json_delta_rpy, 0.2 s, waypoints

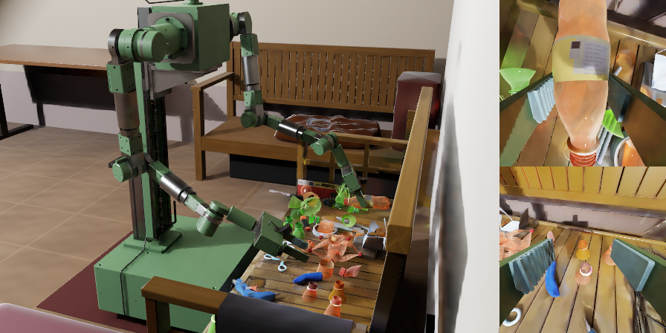R 571 -338 160, 85 24 -48, 26 -96 -1, 68. L 668 253 87, 47 4 -88, 22 -97 7, 50. Base. Camera 871 -1656 916, -31 89 -34, 94 33 0

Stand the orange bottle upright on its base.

{"right": {"position": {"x": 0.1, "y": 0.1, "z": 0.1}}, "left": {"position": {"x": -8.1, "y": 2.0, "z": 41.8}, "rotation": {"roll": 0.2, "pitch": 0.0, "yaw": 0.1}, "grip": 0.53}}
